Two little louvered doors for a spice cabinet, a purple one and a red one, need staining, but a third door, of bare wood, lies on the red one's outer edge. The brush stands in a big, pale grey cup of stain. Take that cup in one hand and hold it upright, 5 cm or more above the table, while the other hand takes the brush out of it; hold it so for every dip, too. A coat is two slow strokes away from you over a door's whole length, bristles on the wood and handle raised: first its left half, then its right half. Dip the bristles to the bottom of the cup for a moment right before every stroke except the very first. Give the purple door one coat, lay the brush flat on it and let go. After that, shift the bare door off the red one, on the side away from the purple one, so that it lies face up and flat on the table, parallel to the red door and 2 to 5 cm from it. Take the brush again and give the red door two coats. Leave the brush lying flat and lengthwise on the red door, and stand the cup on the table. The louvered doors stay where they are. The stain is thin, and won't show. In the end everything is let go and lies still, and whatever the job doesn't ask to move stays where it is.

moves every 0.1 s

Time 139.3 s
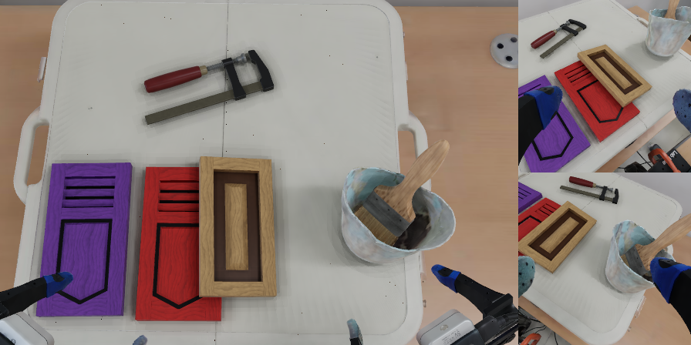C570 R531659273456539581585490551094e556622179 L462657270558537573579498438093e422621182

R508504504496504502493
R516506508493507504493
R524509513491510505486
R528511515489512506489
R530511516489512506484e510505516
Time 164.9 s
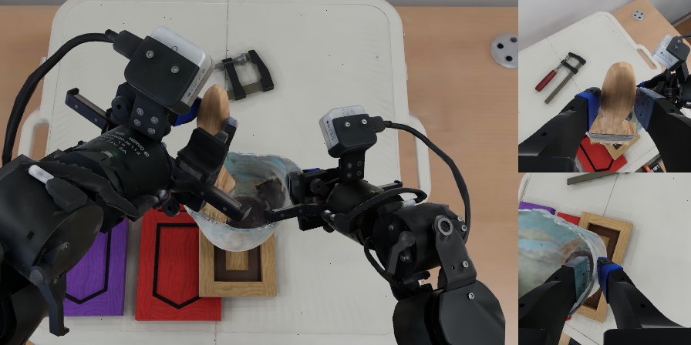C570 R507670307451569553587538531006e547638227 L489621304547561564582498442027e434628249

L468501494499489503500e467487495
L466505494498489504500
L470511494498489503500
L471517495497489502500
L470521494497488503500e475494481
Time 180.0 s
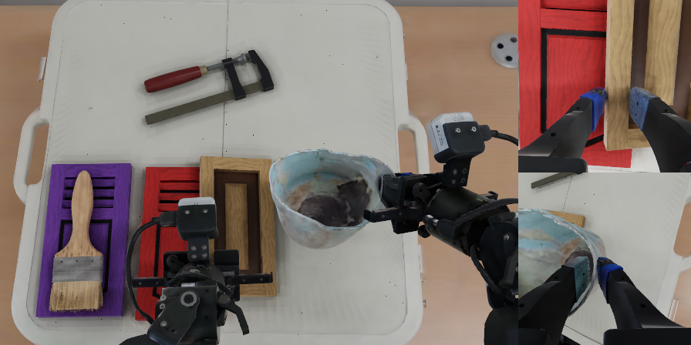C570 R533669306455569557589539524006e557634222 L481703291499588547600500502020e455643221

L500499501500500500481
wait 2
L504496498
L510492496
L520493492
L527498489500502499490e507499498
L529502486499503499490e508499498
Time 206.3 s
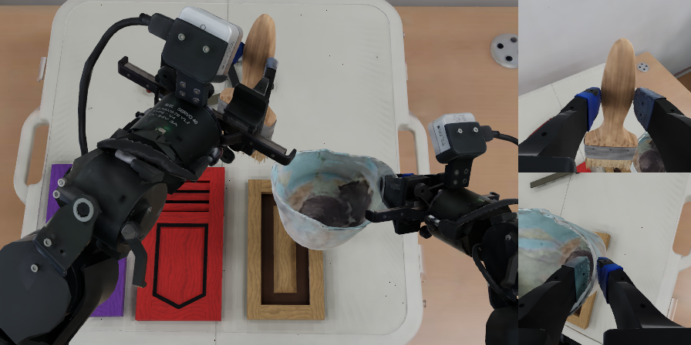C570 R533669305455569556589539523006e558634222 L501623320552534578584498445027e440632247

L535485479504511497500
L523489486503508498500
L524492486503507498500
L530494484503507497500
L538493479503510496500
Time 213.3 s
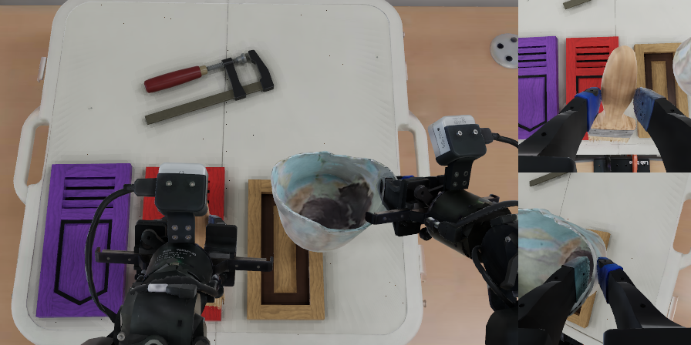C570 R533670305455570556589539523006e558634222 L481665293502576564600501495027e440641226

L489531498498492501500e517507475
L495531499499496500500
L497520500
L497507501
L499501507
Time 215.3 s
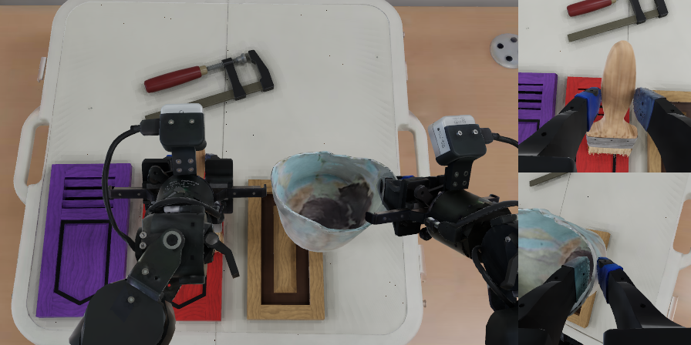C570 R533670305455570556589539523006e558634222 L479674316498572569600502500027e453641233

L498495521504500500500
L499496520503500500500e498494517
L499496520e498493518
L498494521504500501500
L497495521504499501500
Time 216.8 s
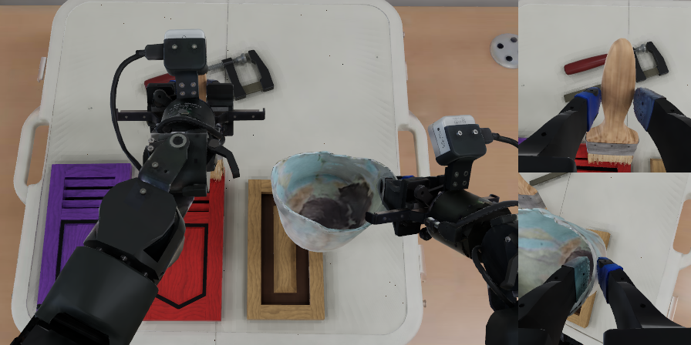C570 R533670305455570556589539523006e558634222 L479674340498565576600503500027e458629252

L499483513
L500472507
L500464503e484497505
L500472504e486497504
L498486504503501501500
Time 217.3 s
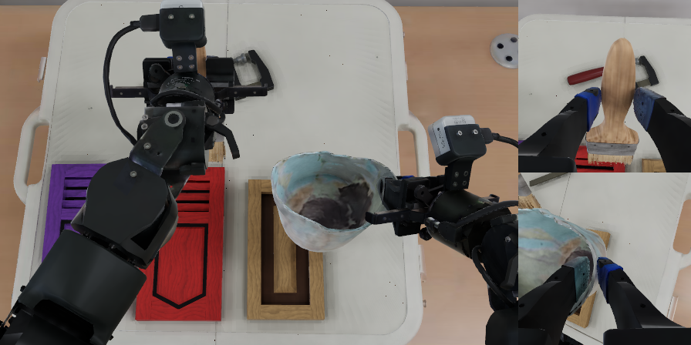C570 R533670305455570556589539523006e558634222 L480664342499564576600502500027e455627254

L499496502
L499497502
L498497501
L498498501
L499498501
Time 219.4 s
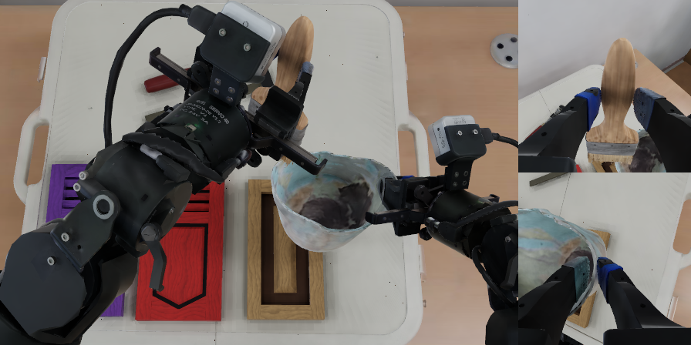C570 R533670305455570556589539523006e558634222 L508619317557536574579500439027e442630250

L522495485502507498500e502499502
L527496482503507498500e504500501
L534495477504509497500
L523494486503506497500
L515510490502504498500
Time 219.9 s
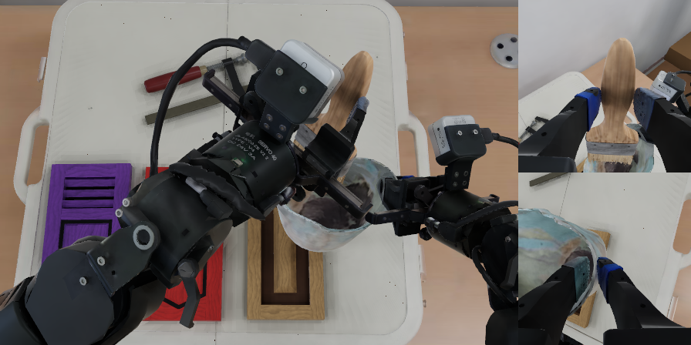C570 R533670305455570556589539523006e558634222 L519619309566532568572500430027e445631250

L513524492502504498500
L515532489500505499500
L508535494e495507489
L503537498e493506490
L499541500
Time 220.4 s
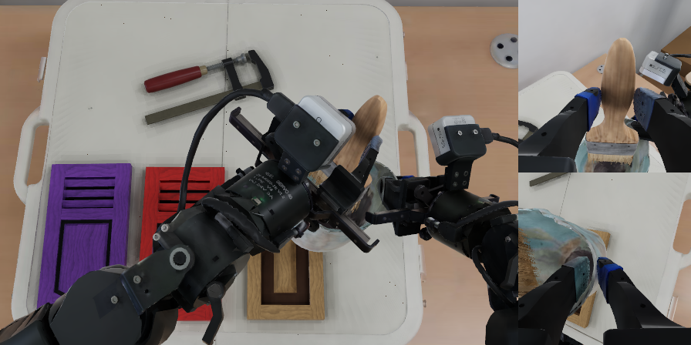C570 R533670305455570556589539523006e558634222 L524633306570529565568499427027e444634245

L499527500
L500524500
L501523501
L500528500
L500522499
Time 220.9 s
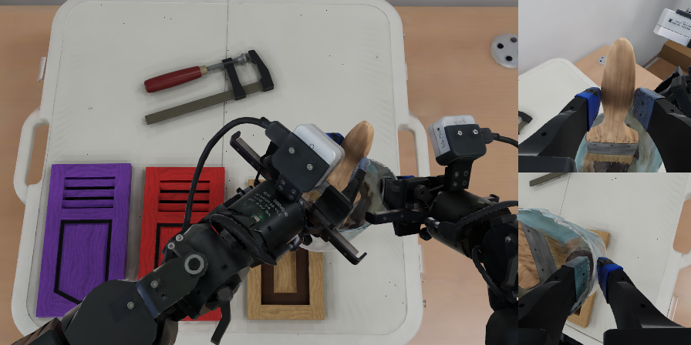C570 R533670305455570556589539523006e558634222 L523646306570530565569499427027e443636241

L500516500
L501513500
L501512499
L501509499
L502507499
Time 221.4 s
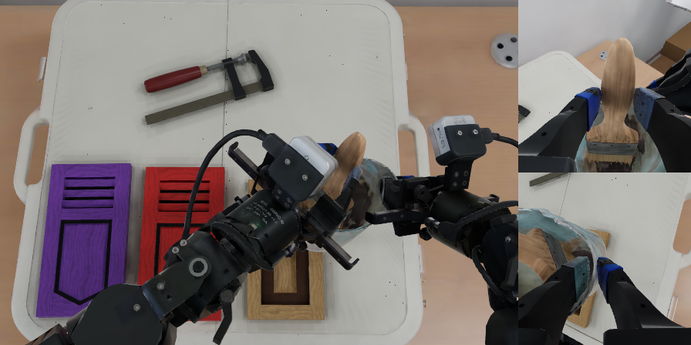C570 R533670305455570556589539523006e558634222 L522652307569530566569500427027e443637240

L502506500
L503503499
L503500499
L502498498497500503500e499496507
L501498498493500507500e499494512
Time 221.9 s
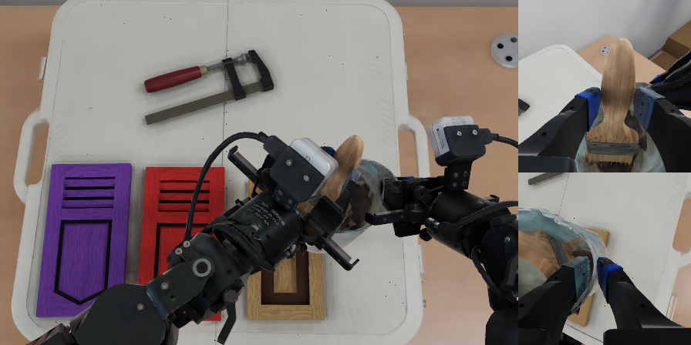C570 R533670305455570556589538523006e558634222 L522654306567535565570499428027e443637241

L501498497490502511500
L500498497489501512500
L500497498490500511500
L499498498491500510500
L500499499495501506500
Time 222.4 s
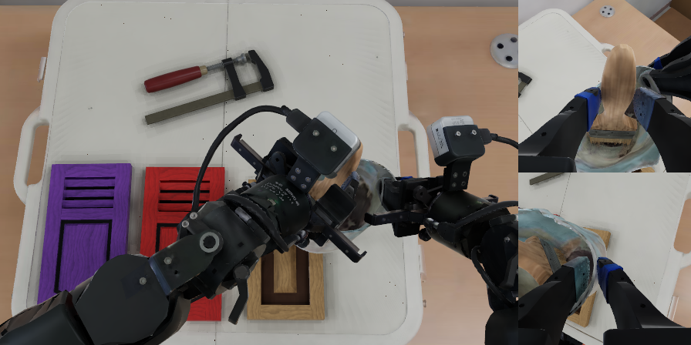C570 R533670305455570556589539523006e558634222 L521654305559558556569500428027e445633247

hold
hold
hold
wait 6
L501482501502499497500
L502464503505499495500
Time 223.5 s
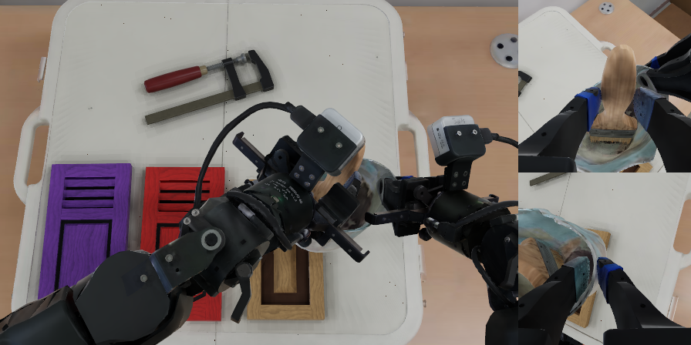C570 R533670305455570556589539523006e558634222 L522651305559558556569500427027e445632249

L502445504506500495500
L500439505504499497500
L498435504503499498500
L497435502503499498500
L484454497501494500500
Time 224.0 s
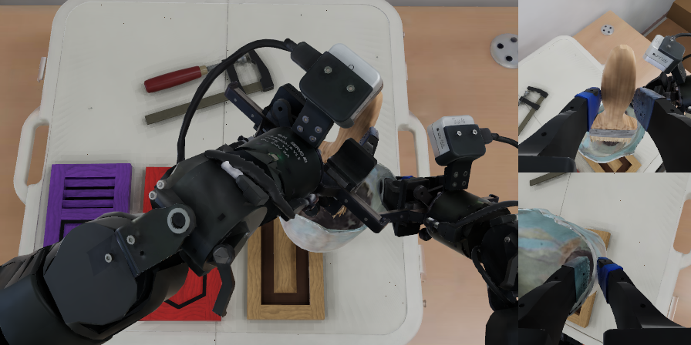C570 R533670305455570556589539523006e558634222 L520624305559556559571500429027e446624257

L472475492498490502500
L473489492498492502500e482489505
L470498495498491502500e478493501
L467506493497490504500
L467510491496490504500
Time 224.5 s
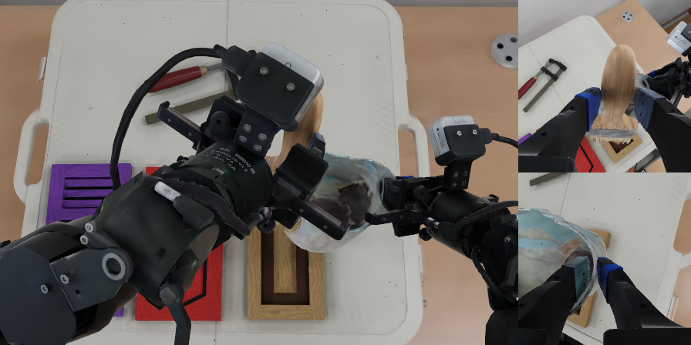C570 R533670305455570556589539523006e558634222 L506622301546562563581499441027e439621258

L469515492497489503500
L470521493497489502500
L471526492495489502500
L480518495496492501500
L482520496497493501500e496516482
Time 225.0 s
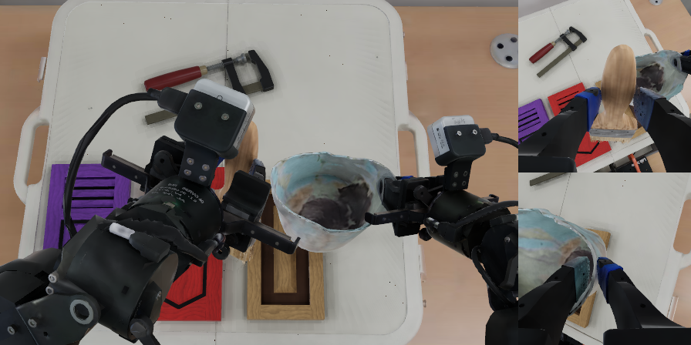C570 R533670305455570556589539523006e558634222 L494631298533567566590499456027e431624252

L479525497498490501500e497521475
L476533494495489500500
L484522495496493500500
L482520498498492500500
L479523499499490500500e502519470
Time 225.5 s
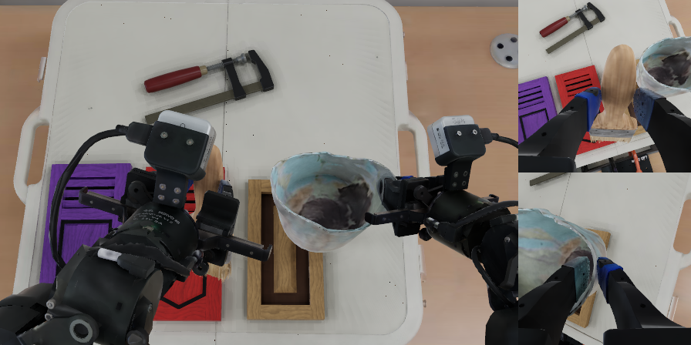C570 R533670305455570556589539523006e558634222 L485643297523571566595498469027e429631243

L474531496497488501500e504522463
L484522496497492499500
L484522496498492499500
L478524498499490500500e504511471
L473533495496489501500e507513466
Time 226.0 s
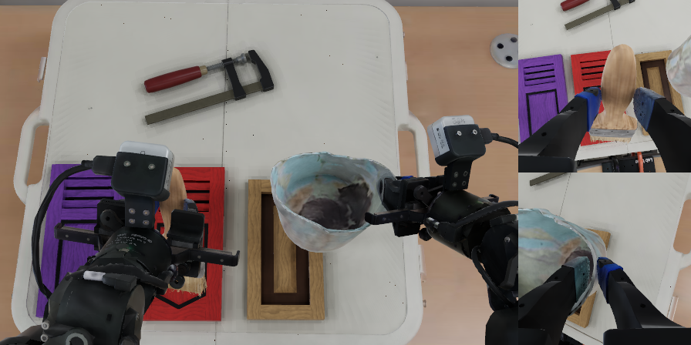C570 R533670305455570556589539523006e558634222 L476655295513574566599497484027e430637229

L483523496497492500500
L484523496497492500500
L480525498498491500500
L477532495497490501500e514508471
L483532496498493501500e521509471
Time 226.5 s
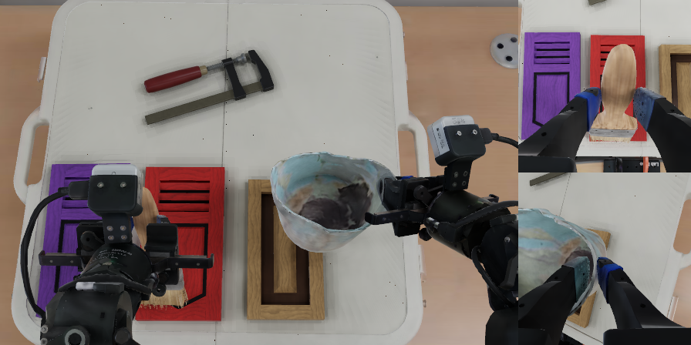C570 R533670305455570556589539523006e558634222 L467667294504576564600497497027e433640219

L493534496498496499500
L495522497
L496509498
L497502506501499501500
L497501512
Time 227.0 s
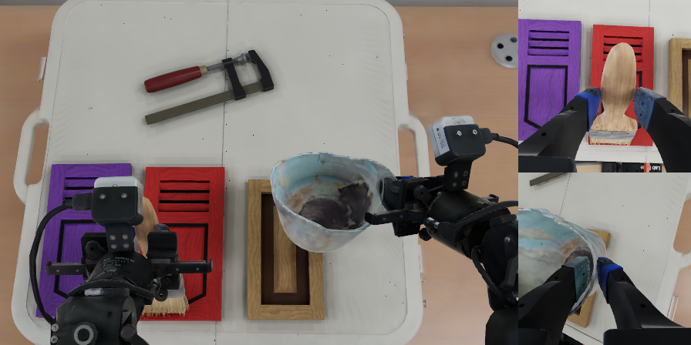C570 R533670305455570556589539523006e558634222 L467674294503577564600496499027e437642215

L497501516501499501500e515504506
L497499519503499501500e516504506
L498499518503498499500
L496498518
L496497519503499501500
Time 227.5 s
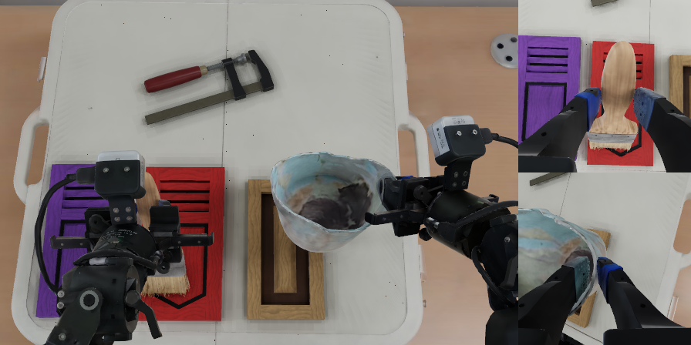C570 R533670305455570556589539523006e558634222 L466674302503576565600497500027e442643219

L497497519504499501500
L498498519503500500500
L497498519503500500500
L496497520503499501500
L497498519503499500500
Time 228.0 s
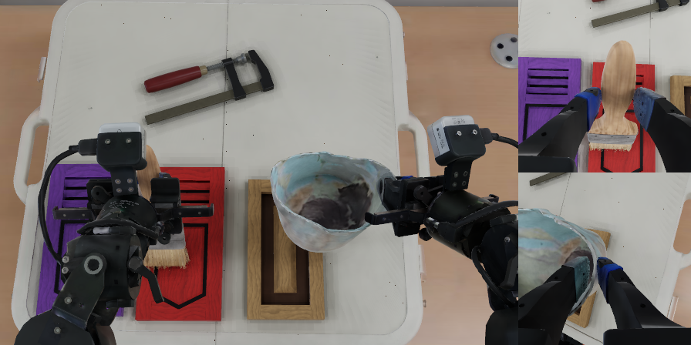C570 R533670305455570556589539523006e558634222 L466674310503574568600497499027e444642225

L498498519504499500500
L497498518503499501500
L497498518503499501500
L497497519503499500500
L497498519503499500500e497495515
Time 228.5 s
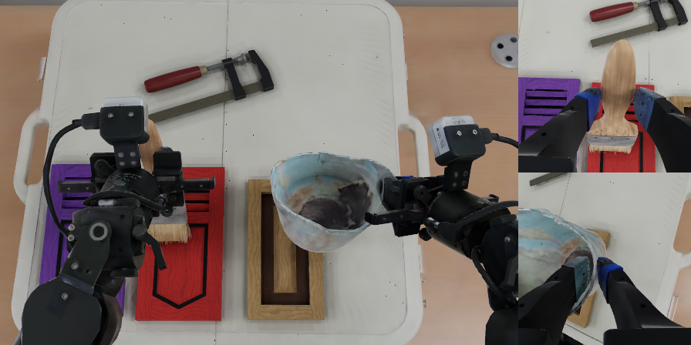C570 R533670305455570556589539523006e558634222 L467674318503571570600496500027e445641231

L497497519503499500500e496495515
L496497519503500502500
L494498519504500502500
L497498518503500501500
L497499517503499500500
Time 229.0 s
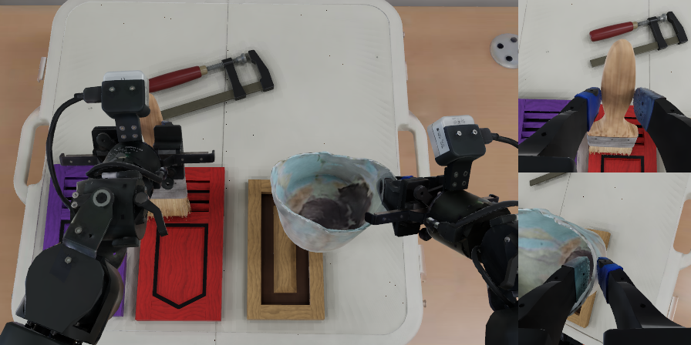C570 R533670305455570556589539523006e558634222 L466673326503569572600497499027e446638238

L498498519503499500500
L497498518503499500500e498492515
L497497519503499500500e497491515
L496498518503500502500
L494498519503499502500
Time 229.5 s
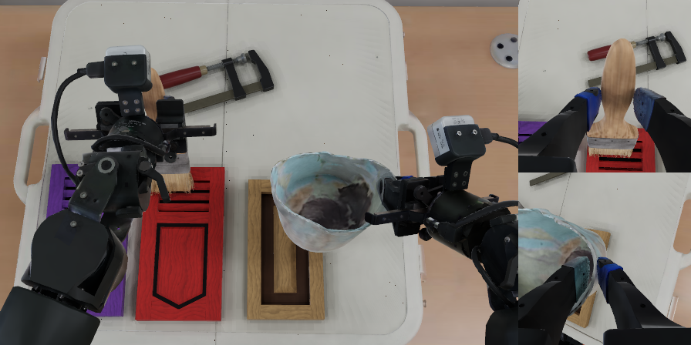C570 R533670305455570556589539523006e558634222 L466673334502566575600496500027e447635244

L496498518503500501500
L499498518
L497498518503499500500
L497491515
L498486511
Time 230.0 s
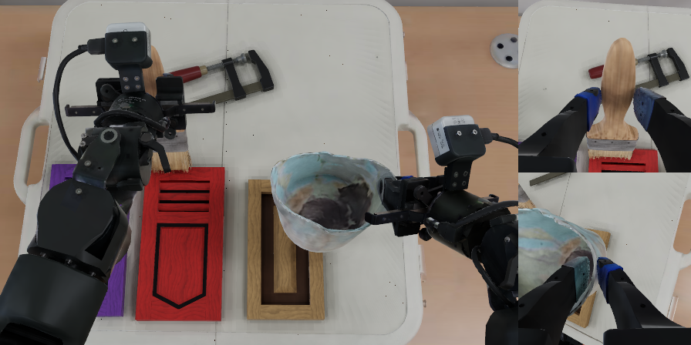C570 R533670305455570556589539523006e558634222 L466672342502564576600497500027e449631250

L498475506e489494506
L498467501e485496503
L497474502502501502500
L496487503
L496499500
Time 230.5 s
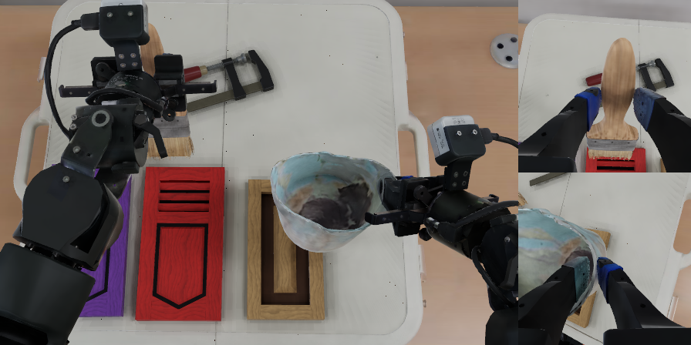C570 R533670305455570556589539523006e558634222 L467663342503565576600496499027e446630252

L496500500
L496500500
L496500500
L497500500
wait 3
L509487495503504500500
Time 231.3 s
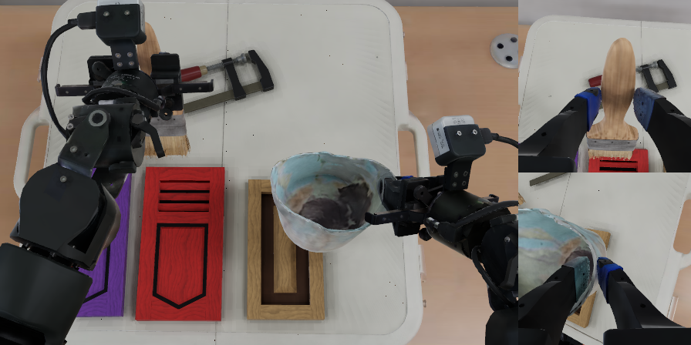C570 R533670305455570556589539523006e558634222 L467662342503564577600496499027e445630251

L520475490505509500500
L530463485507514499500
L533458482508516499500
L534455480509517499500
L534456478508517498500
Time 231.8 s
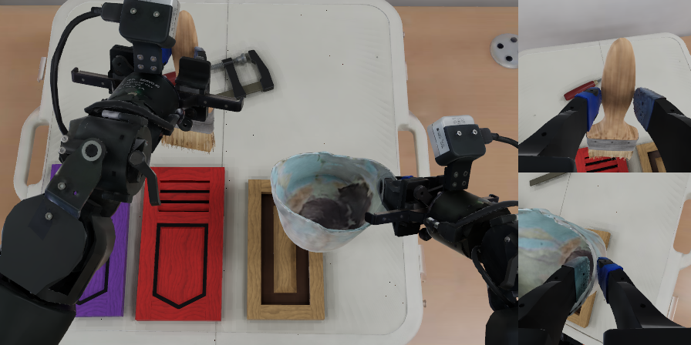C570 R533670305455570556589539523006e558634222 L481643334523554581597497474027e441631248

L534456477508518498500
L533456477508517499500
L536460476508517499500
L540461475509517498500
L538473477506515498500
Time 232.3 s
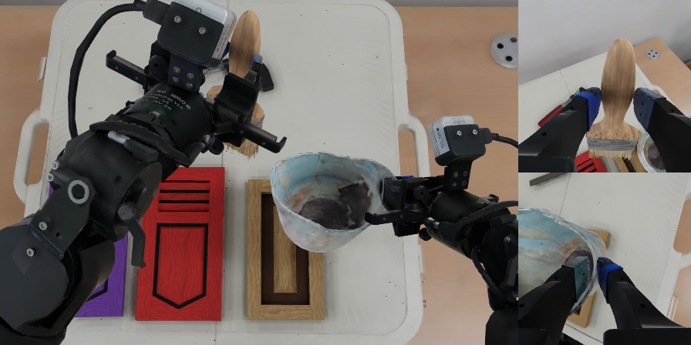C570 R533670305455570556589539523006e558634222 L497625322547543577585500448027e440630249

L536482479504513497500
L534486480504511497500
L522490487503507498500
L524494487502507498500
L529496485502507498500
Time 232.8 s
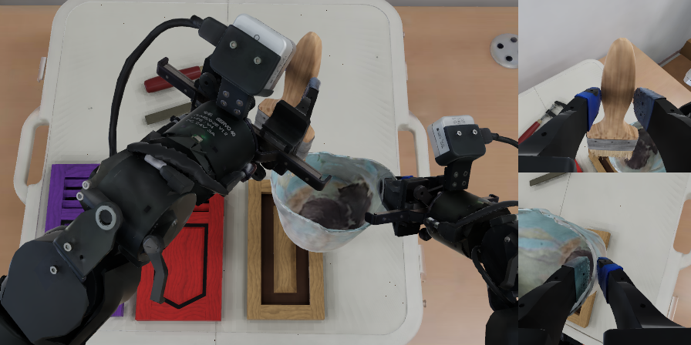C570 R533670305455570556589539523006e558634222 L510621314559539571577500436027e443631250

L537494480503510497500
L525495487502507497500e504497504
L517510491502504498500e498501499
L515523493502503499500
L514531492500504500500
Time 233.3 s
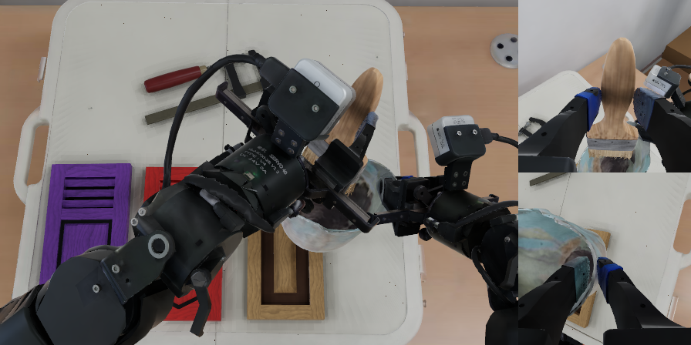C570 R533670305455570556589539523006e558634222 L522624307568533566569500428027e445632248

L508536495
L503537499
L499542500
L499528500
L500526500
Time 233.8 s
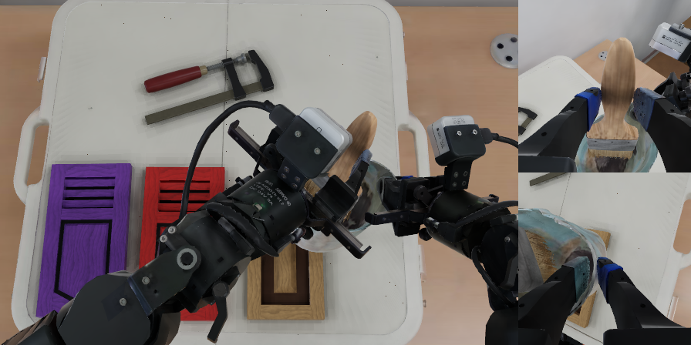C570 R533670305455570556589539523006e558634222 L523639306569534564568500427027e444636243

L501525501
L500528500
L500523499e497500498
L500517500e497499500
L500514501
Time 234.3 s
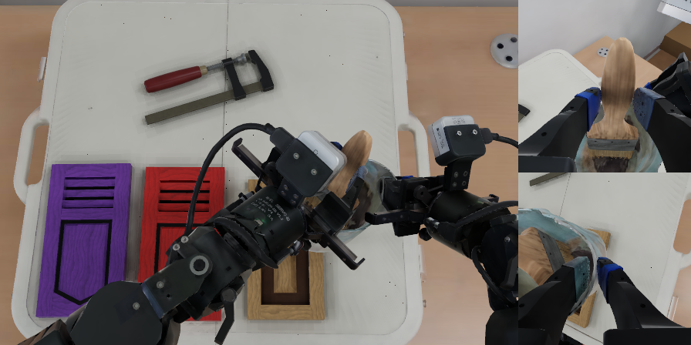C570 R533670305455570556589539523006e558634222 L523650306569534564568500427027e443637241

L500511502
L500510501
L500509500
L501508500
L501504500
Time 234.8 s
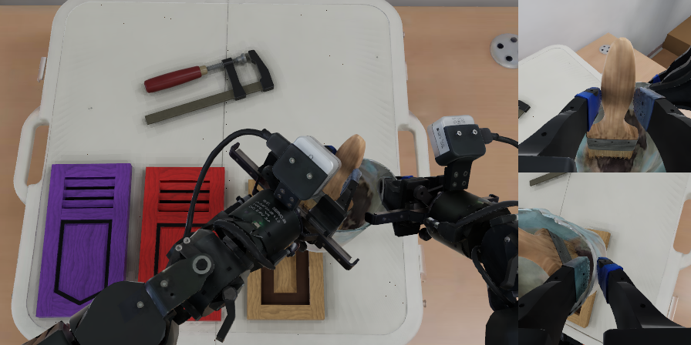C570 R533670305455570556589539523006e558634222 L522654307568534565569500427027e443637241

L501502500
L501501499497500503500
L500501498494500506500
L498502497490500510500
R499499501 L498501497488500511500
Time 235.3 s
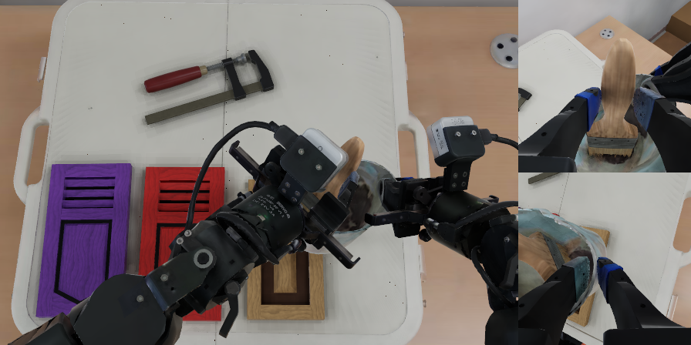C570 R533670305455570555589539523006e558634222 L522655306564547561569501427027e444636243

R500499501 L499500498489500510500e502489518
R500499501 L499500499491500508500e502489517
L499500499496500506500
hold
hold
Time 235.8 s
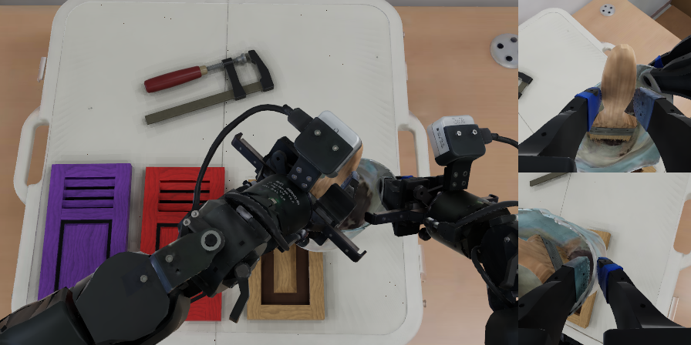C570 R533670305455570556589539523006e558634222 L521654305559558556569500427027e445632248

L500502500
L500502500
hold
hold
hold
L502483501501500498500
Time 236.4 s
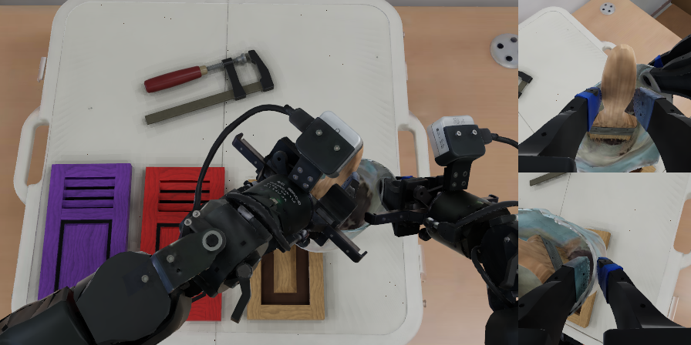C570 R533670305455570556589539523006e558634222 L521654305558559556569500428027e445632249

L503465503502500496500
L503446505504500495500
L502435506504500496500
L501433503503500497500
L500432501503500498500
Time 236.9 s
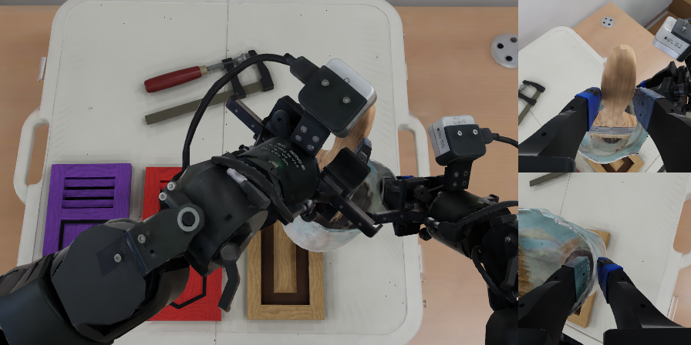C570 R533670305455570556589539523006e558634222 L521631306559558556570499428027e446626255

L488453493501497500500
L477471487499494501500
L478488488498495502500e482489505
L476497491499494502500e479492501
L471505488498492504500
